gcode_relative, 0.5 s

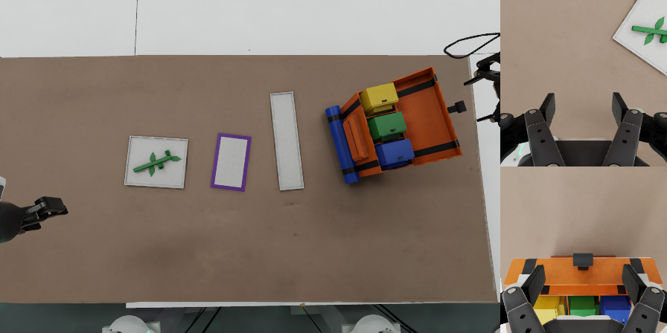R 674 -527 253, -2 10 -100, -98 -22 0, 87. L 416 438 263, 1 0 -100, 47 -88 0, 64. Camera 450 -11 870, 12 1 -99, -1 -100 -1

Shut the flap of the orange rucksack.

T1 G91 G1 X0.7 Y0.5 Z-11.9 A-0.4 B-0.2 C0.0 S52.2
T2 G91 G1 X0.0 Y0.0 Z0.0 A0.0 B0.0 C0.0 S64.2
